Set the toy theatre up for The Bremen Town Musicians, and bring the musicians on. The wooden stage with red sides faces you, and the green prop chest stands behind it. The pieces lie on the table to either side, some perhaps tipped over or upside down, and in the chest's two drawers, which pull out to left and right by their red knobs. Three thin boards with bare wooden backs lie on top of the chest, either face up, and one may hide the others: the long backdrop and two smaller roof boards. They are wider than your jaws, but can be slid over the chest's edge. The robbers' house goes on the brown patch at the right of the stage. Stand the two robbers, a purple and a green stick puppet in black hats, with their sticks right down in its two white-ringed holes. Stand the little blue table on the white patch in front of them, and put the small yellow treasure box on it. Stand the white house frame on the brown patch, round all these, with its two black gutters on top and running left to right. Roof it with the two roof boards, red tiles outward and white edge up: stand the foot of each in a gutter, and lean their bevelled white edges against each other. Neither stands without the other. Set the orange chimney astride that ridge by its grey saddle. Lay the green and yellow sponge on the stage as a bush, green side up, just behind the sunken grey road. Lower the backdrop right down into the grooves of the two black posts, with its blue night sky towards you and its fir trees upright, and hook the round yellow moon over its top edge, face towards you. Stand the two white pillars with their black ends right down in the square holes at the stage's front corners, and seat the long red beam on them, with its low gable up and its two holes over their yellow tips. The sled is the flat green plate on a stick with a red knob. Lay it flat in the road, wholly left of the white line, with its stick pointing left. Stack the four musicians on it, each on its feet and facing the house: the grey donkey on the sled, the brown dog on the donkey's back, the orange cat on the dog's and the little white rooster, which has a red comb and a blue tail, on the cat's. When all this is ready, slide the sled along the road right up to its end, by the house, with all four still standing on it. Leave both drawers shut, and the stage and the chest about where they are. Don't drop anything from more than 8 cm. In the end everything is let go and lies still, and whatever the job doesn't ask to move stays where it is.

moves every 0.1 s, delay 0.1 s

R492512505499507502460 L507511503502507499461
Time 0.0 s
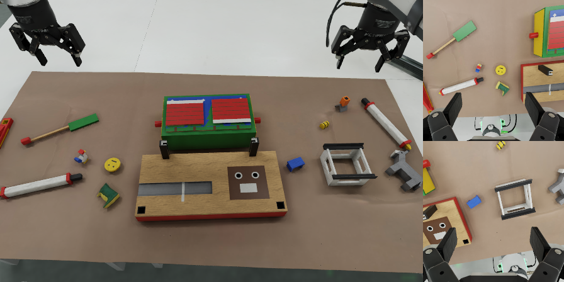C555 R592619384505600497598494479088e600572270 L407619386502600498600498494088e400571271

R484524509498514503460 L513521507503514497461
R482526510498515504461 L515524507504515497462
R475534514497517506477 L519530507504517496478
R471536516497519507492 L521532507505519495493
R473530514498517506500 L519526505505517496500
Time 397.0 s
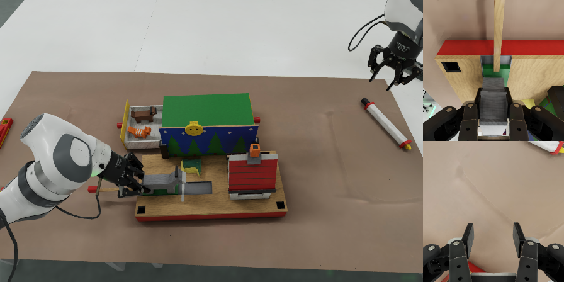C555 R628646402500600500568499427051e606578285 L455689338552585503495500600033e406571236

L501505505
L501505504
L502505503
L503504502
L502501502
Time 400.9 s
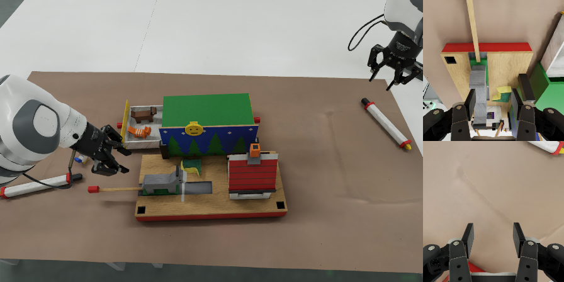C555 R628646403501600500568499427051e606578285 L443671347547588504495498600054e406572232

L493510548496497511500
L495507539496497509500
L495507541496497509500
L495507543497496509500
L494507548497496511500
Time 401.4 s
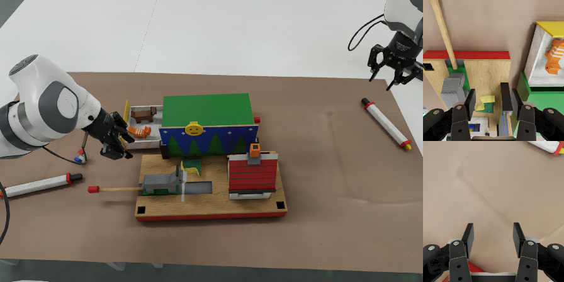C555 R628646403501600500568499427051e606578285 L442674361538593503494499600054e407570248

L496505538498496508500
L496505540498497508500
L495505543498497509500
L494505548498496511500
L496503539498496508500
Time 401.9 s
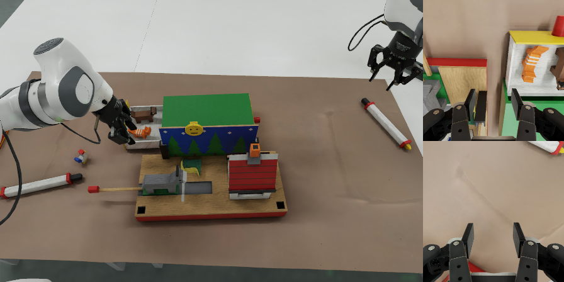C555 R628646403501600500568499427051e606578285 L440677375527596502492500600054e405570263

L498504541498496508500
L496505543498496508500
L495504548498496510500
L497502538498496507500
L498502539497496507500
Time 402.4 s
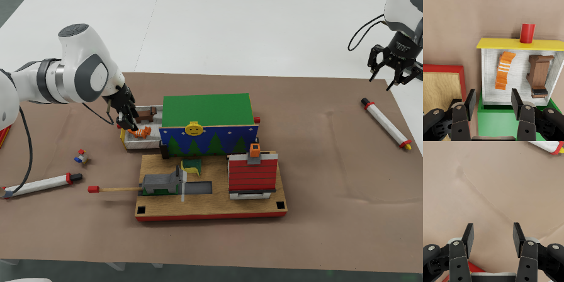C555 R628646403501600500568499427051e606578285 L439679391516599503490499600054e402574278

L497502539497496508500
L497501540497496509500
L500500535497497508500
L500504529497497506500
L498507523498497506500
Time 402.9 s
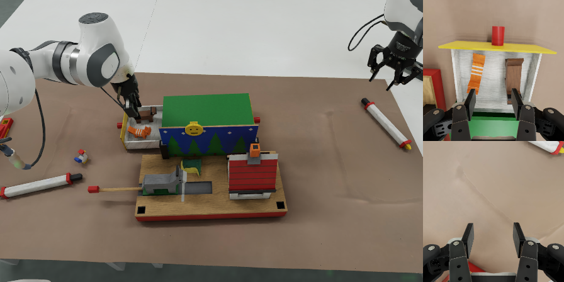C555 R628646403501600500568499427051e606578285 L438682404508600502489499599054e401580292

L497508518498497505500
L496506514498497505500
L497503511499497504500
L496501509499497504500
L496500508499497504500
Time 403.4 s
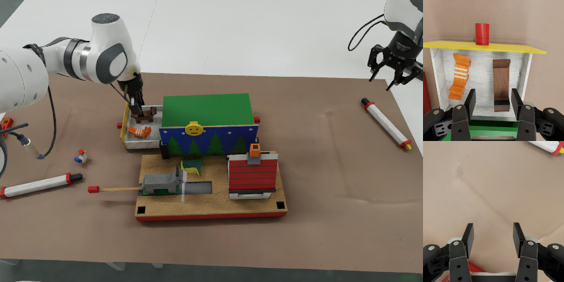C555 R628646403501600500568499427051e606578285 L439687410504600500488500599054e401585300

L496499507499497504500
L496499507499497504500
L496498506499497504500
L496496504499497503500
L496494502500497503500
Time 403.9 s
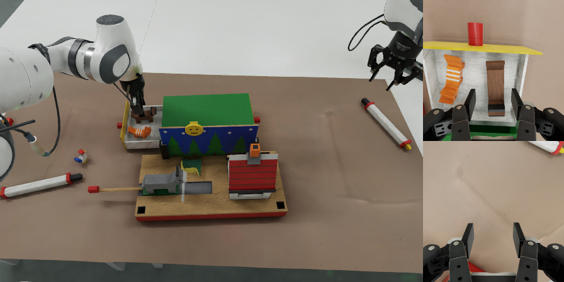C555 R628646403501600500568499427051e606578285 L439690412503600500488500599054e401587303

L496493501500497503500
L496492501500497503500
L496492501500497503500
L497493500500497502500
L498495499
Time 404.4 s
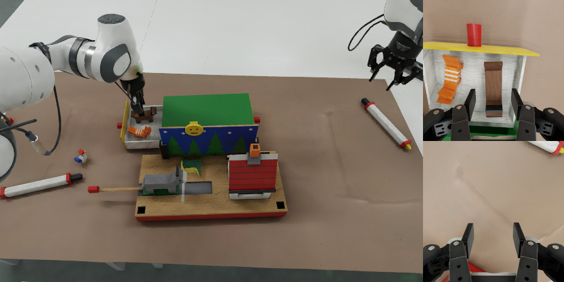C555 R628646403501600500568499427051e606578285 L438689413501600500487500599054e401588304

L499497499
L499498498
L499499498
L500499498
L500499498
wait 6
L499508498
L499516498
L499523498
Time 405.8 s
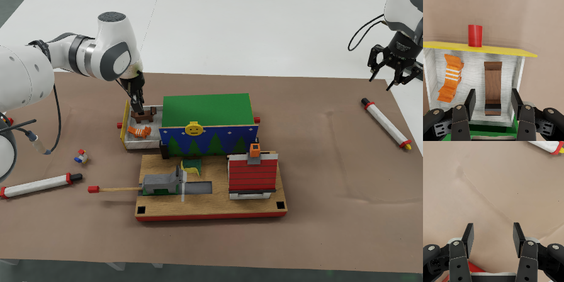C555 R628646403501600500568499427051e606578285 L438688413500600500485500599054e401587304

L500525500
L500525504
L501520506
L502519508
L503518509
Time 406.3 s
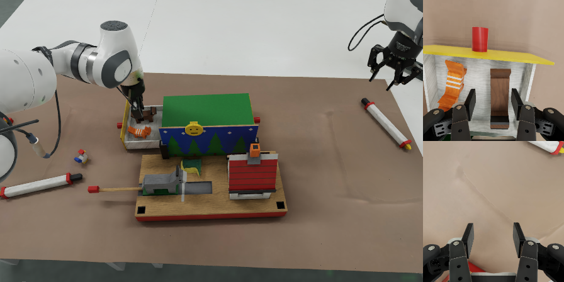C555 R628646403501600500568499427051e606578285 L437694410499600498485501599054e401588304

L503518509
L503519509
L502520508
L502518508
L502515508
